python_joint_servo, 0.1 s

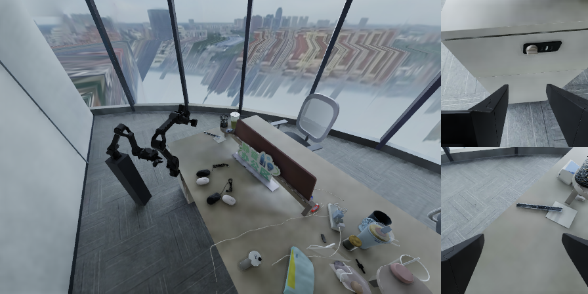R joints -1 71 74 -45 0 1, 355 -312 285, 75 0 -66, -2 -100 -1, 86. L joints -74 128 33 49 -21 -19, 161 -40 -83, 52 -53 -67, -72 -69 -1, 41. Camera -640 -915 991, 72 23 -66, 31 -95 0
right.servo_j([-0.014, 1.237, 1.294, -0.781, -0.008, 0.014])
right.gripper.move(0.086)
left.servo_j([-1.297, 2.231, 0.573, 0.864, -0.364, -0.336])
left.gripper.move(0.041)

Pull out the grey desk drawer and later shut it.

left.servo_j([-1.315, 2.369, 0.716, 0.852, -0.394, -0.353])
left.gripper.move(0.042)
